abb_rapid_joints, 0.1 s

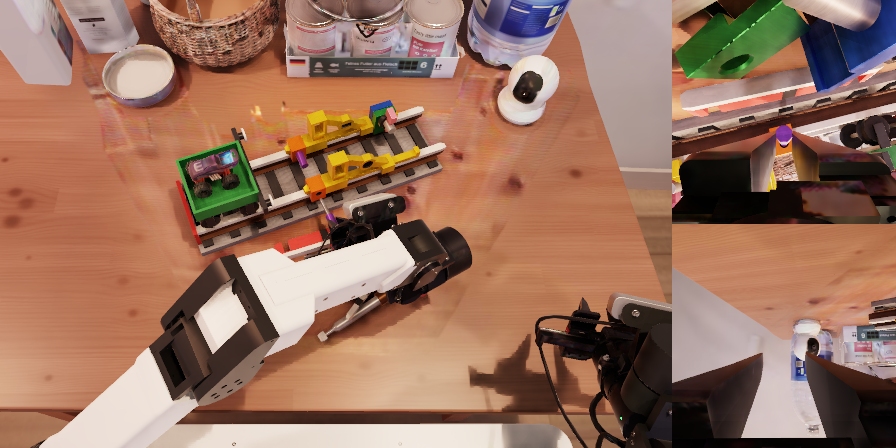R joints -9 23 25 -37 3 0, 213 -336 149, 80 -14 -58, 18 98 0, 31. L joints -60 143 117 -68 -57 -79, 365 -17 51, 69 48 -54, -42 87 25, 12. Camera 3 -4 784, 45 -2 -90, 2 -100 3
T_ROB_R: MoveAbsJ [-9.4,23.1,25.3,-37.3,3.1,0.2], vmax, fine, tool0;
T_ROB_R: g_MoveTo 31.1;
T_ROB_L: MoveAbsJ [-60.0,143.1,117.4,-67.9,-56.9,-78.6], vmax, fine, tool0;
T_ROB_L: g_MoveTo 11.6;

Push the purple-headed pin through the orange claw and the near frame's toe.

T_ROB_R: g_MoveTo 30.4;
T_ROB_L: MoveAbsJ [-60.1,144.0,117.9,-69.1,-58.8,-79.1], vmax, fine, tool0;
T_ROB_L: g_MoveTo 0.0;
